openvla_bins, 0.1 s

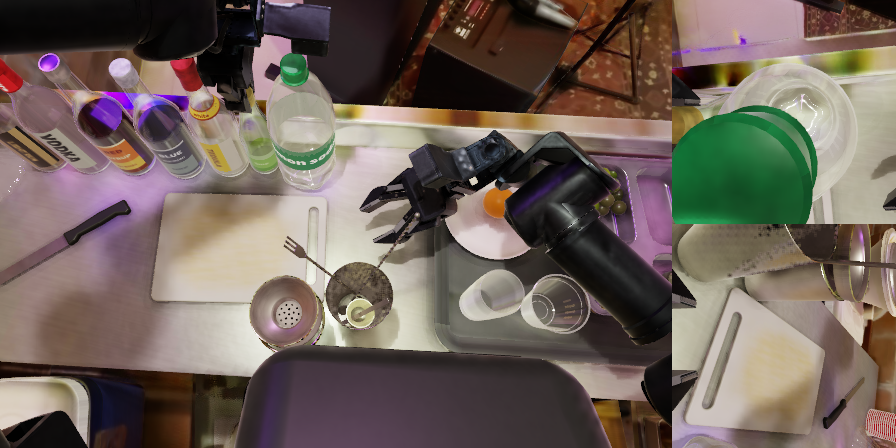R 63 -1 747, -77 44 46, -35 -89 28, 48. L -133 -181 677, 0 30 95, -7 95 -30, 25. Camera 810, 0 -29 -96

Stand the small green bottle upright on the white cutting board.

128 128 128 128 128 128 115 128 127 123 128 128 128 0
